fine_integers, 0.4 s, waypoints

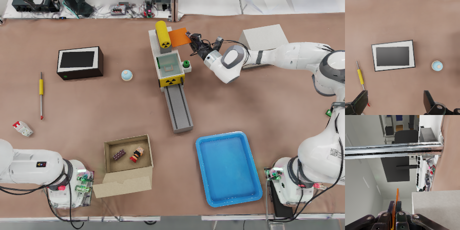R 702 -59 178, 77 63 3, 1 4 -100, 3. L 591 510 461, 6 2 -100, 0 -100 -2, 84. Camera -86 18 1053, 35 1 -94, -1 -100 -1
70152,-5853,17758,-14162,6931,-6782,339,59071,50967,46064,-31240,-31,-950,8380

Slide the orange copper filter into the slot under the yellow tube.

70105,-5085,17592,-14187,6899,-6735,4,59071,50965,46069,-31240,-31,-951,8380
